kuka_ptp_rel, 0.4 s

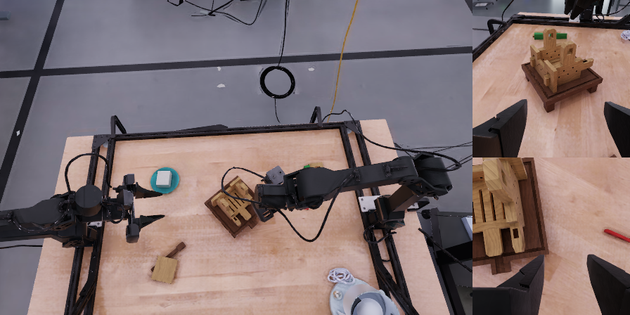R joints 0 96 77 -60 21 59, 59 -125 149, 36 19 -91, 48 -88 1, 30. L joints 9 28 15 -9 0 -1, 41 206 174, 15 -91 -38, -99 -16 0, 59. Camera -231 -5 996, 44 -1 -90, -6 -100 -1

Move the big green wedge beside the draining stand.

R: PTP_REL {A1 -13.64, A2 -12.61, A3 -16.56, A4 1.99, A5 -5.83, A6 -1.52}
R: GRIP(25.3)
L: GRIP(58.3)
